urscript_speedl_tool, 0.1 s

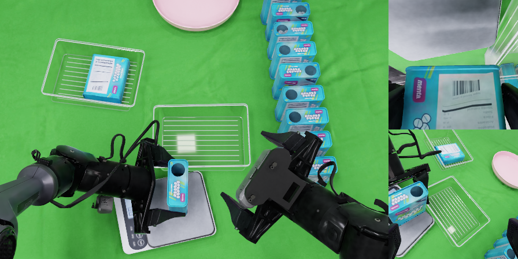R 78 673 224, -52 59 61, 56 -30 77, 99. L -32 858 237, 75 66 3, 3 -7 100, 81. Camera 948, 0 92 39, 100 0 0

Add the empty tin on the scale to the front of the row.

speedl(in_tool([0.017, -0.016, 0.039, 0.02, 0.00, -0.22]), a=5) # right
rq_move(0) # right
speedl(in_tool([-0.162, 0.138, -0.021, 0.24, 0.33, 1.21]), a=5) # left
rq_move(64) # left
